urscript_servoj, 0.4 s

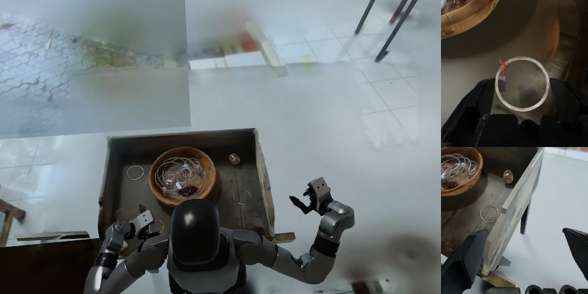R joints 36 -69 -79 -4 37 51 84, 171 -343 237, 70 40 -60, 48 -88 -3, 81. L joints 46 59 32 -38 -24 18 -59, 126 190 52, 27 -59 -76, -91 -42 1, 55. Camera -174 -37 1068, 54 -4 -84, -5 -100 1
servoj([0.6354, -1.2015, -1.3765, -0.0781, 0.6487, 0.8847, 1.4694]) # right
rq_move(0) # right
servoj([0.8036, 1.0349, 0.5560, -0.6607, -0.4147, 0.3067, -1.0342]) # left
rq_move(82) # left

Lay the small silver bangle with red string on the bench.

servoj([0.8168, 1.0286, 0.5013, -0.6772, -0.3525, 0.2542, -1.0298]) # left
rq_move(101) # left
